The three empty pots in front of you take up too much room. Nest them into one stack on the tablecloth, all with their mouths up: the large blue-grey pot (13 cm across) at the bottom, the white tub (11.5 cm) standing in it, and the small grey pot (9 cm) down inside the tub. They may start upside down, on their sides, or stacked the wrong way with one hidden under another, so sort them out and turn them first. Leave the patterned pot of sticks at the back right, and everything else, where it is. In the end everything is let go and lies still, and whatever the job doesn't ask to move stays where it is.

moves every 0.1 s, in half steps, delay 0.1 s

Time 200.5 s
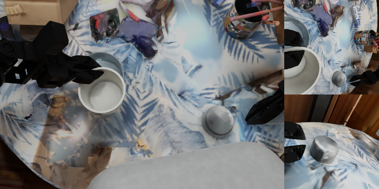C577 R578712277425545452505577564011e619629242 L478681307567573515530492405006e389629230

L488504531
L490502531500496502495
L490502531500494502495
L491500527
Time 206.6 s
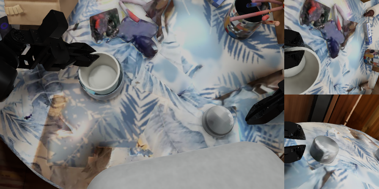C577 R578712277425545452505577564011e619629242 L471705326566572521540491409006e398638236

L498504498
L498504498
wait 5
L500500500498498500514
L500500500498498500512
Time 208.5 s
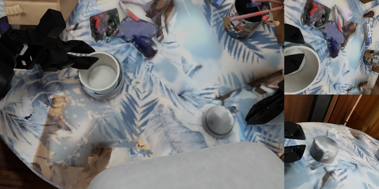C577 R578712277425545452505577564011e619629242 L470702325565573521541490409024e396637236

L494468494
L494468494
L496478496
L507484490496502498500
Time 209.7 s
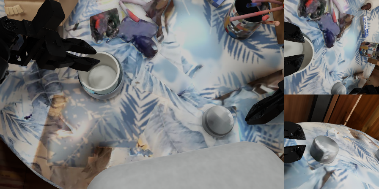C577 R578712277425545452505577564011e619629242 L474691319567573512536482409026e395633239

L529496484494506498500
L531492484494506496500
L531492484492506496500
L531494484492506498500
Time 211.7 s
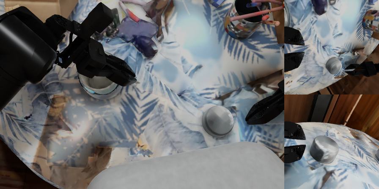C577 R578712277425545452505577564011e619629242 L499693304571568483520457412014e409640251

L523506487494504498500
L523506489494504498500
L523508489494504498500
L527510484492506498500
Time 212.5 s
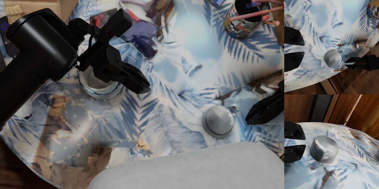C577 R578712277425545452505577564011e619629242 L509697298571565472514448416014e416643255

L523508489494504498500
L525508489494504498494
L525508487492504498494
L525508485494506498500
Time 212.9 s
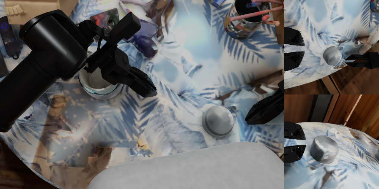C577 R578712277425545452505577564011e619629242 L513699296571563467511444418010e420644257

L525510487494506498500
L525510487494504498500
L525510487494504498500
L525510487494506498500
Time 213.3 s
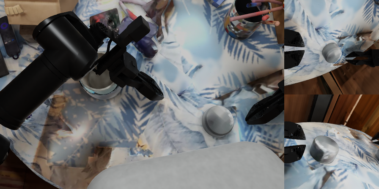C577 R578712277425545452505577564011e619629242 L518702293570560462508440420006e424645258

L525508489494506498500
L525508489494504498500
L525508487494504496500
L525510485492504496500
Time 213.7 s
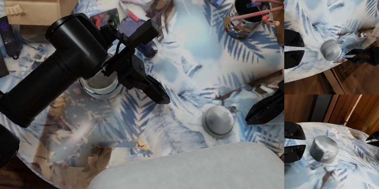C577 R578712277425545452505577564011e619629242 L523704290570558457505436423006e429646260

L525510487492504498500
L525510489494506498500
L525508489494506498500
L525510487494504498500
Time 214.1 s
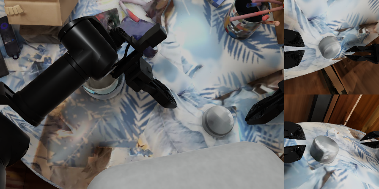C577 R578712277425545452505577564011e619629242 L527706287569554452502432427006e434647261

L525508487494504498500
L521508489494504498500
L520506491
L518506491496504498500
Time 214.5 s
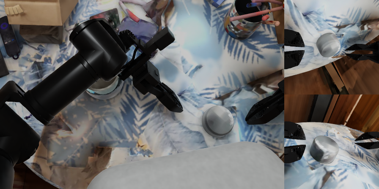C577 R578712277425545452505577564011e619629242 L532708285568551448500429430006e438647262

L518506491
L516506493496504500500
L514504495
L512502495498502498500
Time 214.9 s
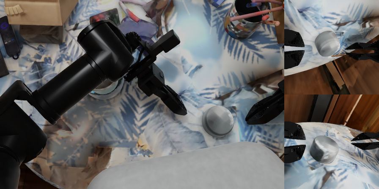C577 R578712277425545452505577564011e619629242 L535709283567549445498427432006e442647263

L510502495
L510504495498502500500
L512504493
L510502495498502498500
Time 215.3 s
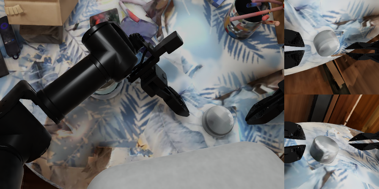C577 R578712277425545452505577564011e619629242 L537710282567548444497426433006e444647263

L508500498
L506502498498502500500
L508500498
L510500497498502498500
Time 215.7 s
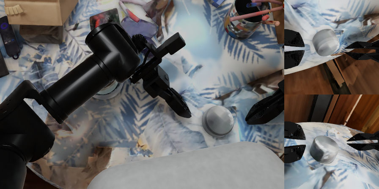C577 R578712277425545452505577564011e619629242 L538711281567547442497425434006e446647264

L510502497
L508502498
L508502496498502500500e505490512
L508502496e507488514
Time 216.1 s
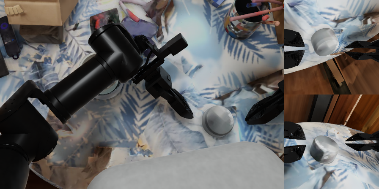C577 R578712277425545452505577564011e619629242 L540711280567546441495424435006e447647264

L504504500
hold
hold
hold
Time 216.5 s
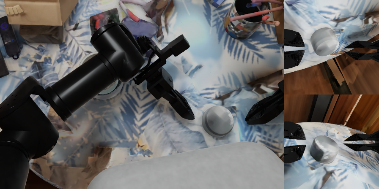C577 R578712277425545452505577564011e619629242 L540712280566546441495423436006e448646265

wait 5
R492508500 L506508500
R488514501 L512514499
R484518499 L514516497
R486518497 L512514497
R486516499 L510514499
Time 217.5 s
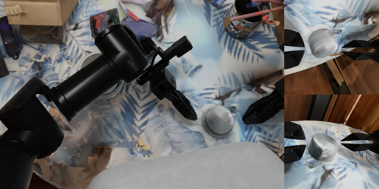C577 R576714277425545452505576564011e617630242 L543714280566546441495424436006e451646265

R488514499 L510514499
R490512499e493498512 L508512500
R490512497e495496512 L508508498e513492509
R494508498 L506506500e509490510
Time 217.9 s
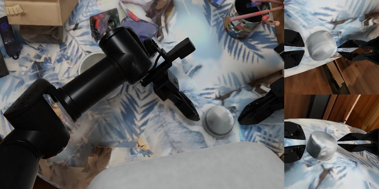C577 R574716277425545452505576564011e616631244 L545716279567545441495424436006e454646265

R492506500 L502508500
R490504501 L504506500
R488504501 L508504498
R488502499 L508504498
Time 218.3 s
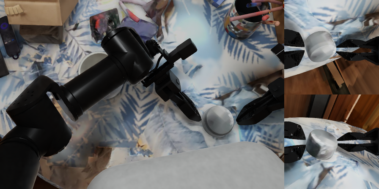C577 R573717277425546452506576564011e615631245 L546717279566546441495424436006e455645266

R488504499 L508504498
R488504499 L508504500
R492504498 L504502500e507490510
R492502498e500492508 L504502500e505490510
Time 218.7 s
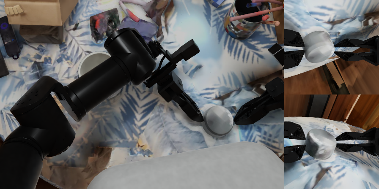C577 R571718277425546452505576564011e615631245 L548718279567545441495423436006e457645266

R490502499e501492510 L500504502
R490500499 L506502498
R488500499 L510498497
R486500499 L514498497
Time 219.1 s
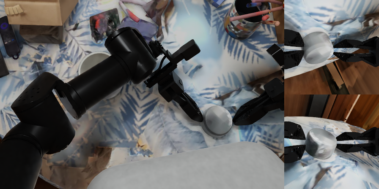C577 R571718277425546452506577564011e615630246 L548719279566546441496423436006e457644267

R484500501 L514498495
R484498501 L514494495
R484498501 L512494495
R484498501 L512494495
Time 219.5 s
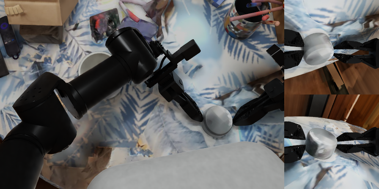C577 R571718277425546452507577564011e615630246 L548719279566547441497423436006e458644268

R484498501 L512494493
R484498501 L512492493
R486498501 L512492495
R484498501 L512492495
R484498501 L512492493
R484498501 L512492493
R484498501 L512492495
R484498501 L512492495
R486498501 L512492493
R484498501 L512492493
R484486501 L514482493
R482474501 L514470493
R482466503 L516458495498502494500
R482462505 L516456497498502494500
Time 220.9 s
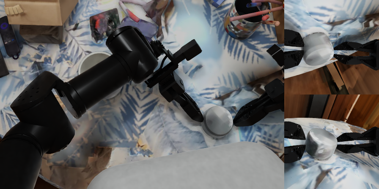C577 R571716276426547452507577564011e617628245 L548718279565548441498424436005e457644268

R482462505 L516454495
R482474505 L516466495502502494500
R480486505 L514478497502502494500
R480492505 L514484495
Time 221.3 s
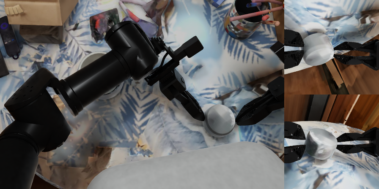C577 R571712276426547452507577564011e621625243 L548713279565547441497424436005e454643268

R482492505 L516484495
R482492505 L516484495
R482492505 L516484495
R482492505 L516484495
R482492505 L516484495
R482492505 L516484495
R482492505 L516484495
R482492505 L516484495
R482492505 L516484495
R482492505 L516484495
R472488510516498503500 L506480500516502493500
R465486514532498502500 L498478504532502492500
R459480514540498502500 L492472502535504490500
R459480510538498502500 L492472498535504490500
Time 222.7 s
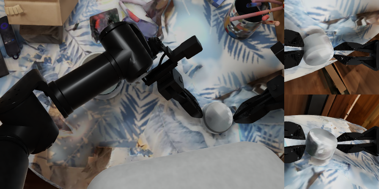C577 R569712279427555460509566574011e625622239 L546713282566556449497434425005e447644267

R459478510538496504500 L492474498537504490500
R459478510540496502500 L492474498538504492500
R459480510540496502500 L492476498538504492500
R458480508540496502500 L494476496537504490500
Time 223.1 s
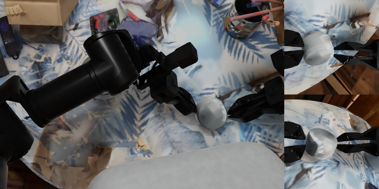C577 R564710282429566477510542590011e632616231 L542711285566566466495458410005e434646263

R458480508538496502500 L494476496537504490500
R458480506538496502500 L492476494538504492500
R458482506538496502500 L492478494538504492500
R458484504538496502500 L492482492538506492500
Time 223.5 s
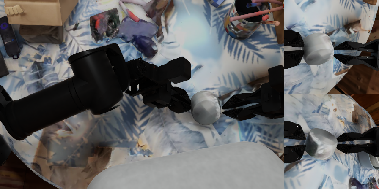C577 R560708285431572496510515598011e635612224 L537709288568572486494485401005e423645257

R458486504538496502500 L491484490538506492500
R458486502538496502500 L491486488536504494500e460502460
R458488500536496502500 L491488488536504494500e464502460
R458490500536496502500e503506476 L493490490536504492500
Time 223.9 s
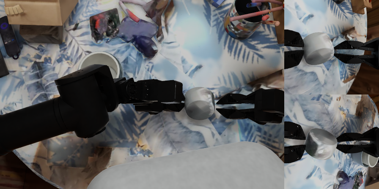C577 R556707288433572517509486599011e637609218 L533707291569572506494514401005e414644251

R458492502538496502500e501512480 L491492490536506492500
R458492500536496502500 L491492488536506494500
R458492500536496502500 L491494488536504494500
R458492500538496502500 L491494488536504494500
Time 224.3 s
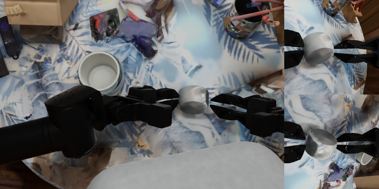C577 R551707291434566536508459591011e637611215 L529707294571565525493542410005e407643245

R456494498536496502500 L489498489534504494500
R456496500536496502500 L489498491534504494500
R454496503536496502500 L490500493536504494500
R454496501536496502500 L490502493536504496500e488504469
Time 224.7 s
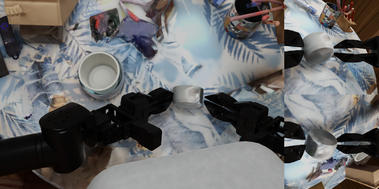C577 R547707294435555553506435575011e636614214 L525706296573554542495566425005e402641240

R456496500536496502500 L490502493534504496500e492506468
R456496500536496502500 L490502493534504494500
R454496503538498502500 L488500495536504494500
R454498501536498502500 L490504493536504496500
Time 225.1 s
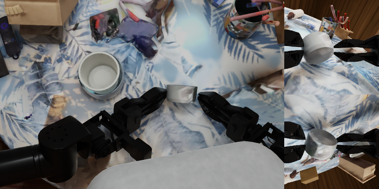C577 R543707297436540566503416554011e634621214 L520706299574539555496584446005e401642236

R456498498536496502500 L490504493534504496500
R458498502536496500500 L492504494534504494500
R460500502534496500500e466554494 L494506494532504494500
R462502500532496500500e463552492 L496508492530504496500
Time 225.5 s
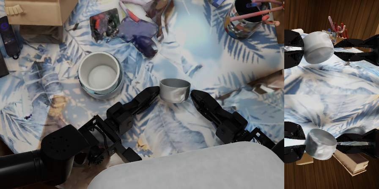C577 R538707299437522574501404529011e629630215 L515706301575521563497596471005e402643234

R470508496522498503500 L503510488520504497500
R473512491512498503500 L507516484512502497500
R479512487502498502500 L513516477502502498500
R481514483494500502500 L515520473492502498500
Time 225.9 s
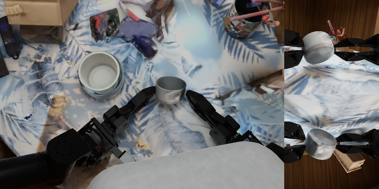C577 R536710299437513576500401516011e624636214 L513709302575512565498599485005e404646233

R481510479486502505500 L514514471484498499500
R479506477480504505500 L512510469478496501500e495502476
R479504477480502503500 L514504469480498501500
R479502475480502503500 L512502471480498499500
